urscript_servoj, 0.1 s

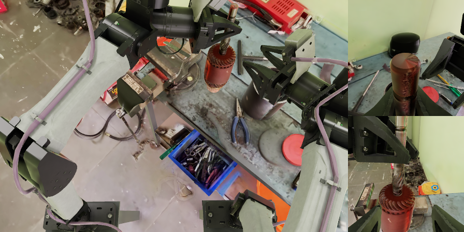R joints -28 61 59 -25 -68 -24, 303 -218 376, 73 66 -16, 67 -74 -1, 50. L joints -34 108 108 -20 50 7, 358 -167 407, 8 -97 -21, -98 -11 13, 15. Camera 9 -47 816, 36 1 -93, -1 -100 -1
servoj([-0.4973, 1.0652, 1.0287, -0.4302, -1.1937, -0.4253]) # right
rq_move(114) # right
servoj([-0.5955, 1.8853, 1.8934, -0.3453, 0.8652, 0.1218]) # left
rq_move(212) # left

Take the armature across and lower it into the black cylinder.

rq_move(113) # right
servoj([-0.6120, 1.9150, 1.9197, -0.1778, 0.9343, 0.2511]) # left
rq_move(255) # left
